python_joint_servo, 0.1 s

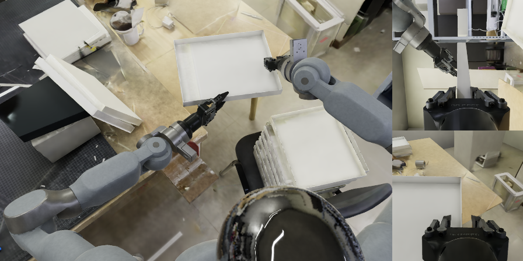R joints 7 42 -44 94 106 -34 47, 706 -222 260, 77 7 -63, 8 -100 0, 42. L joints 23 -41 45 -103 32 5 -11, 564 -50 253, 62 -78 0, 1 0 -100, 28. Camera -25 89 1115, 48 -3 -88, -7 -100 0
right.servo_j([0.114, 0.727, -0.775, 1.641, 1.854, -0.601, 0.813])
right.gripper.move(0.042)
left.servo_j([0.393, -0.720, 0.782, -1.791, 0.551, 0.096, -0.199])
left.gripper.move(0.028)

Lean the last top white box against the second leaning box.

right.servo_j([0.131, 0.727, -0.766, 1.644, 1.878, -0.623, 0.827])
right.gripper.move(0.043)
left.servo_j([0.393, -0.720, 0.782, -1.791, 0.551, 0.096, -0.200])
left.gripper.move(0.000)
